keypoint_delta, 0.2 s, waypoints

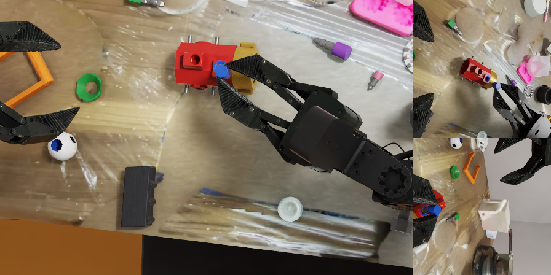R -178 803 146, -79 29 54, 54 -6 84, 15. L -357 750 141, 54 82 18, 32 0 -95, 77. Camera 901, -25 96 9, 97 25 0

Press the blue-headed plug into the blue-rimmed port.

R493505504510494517494497491 L500500500502500496499500504
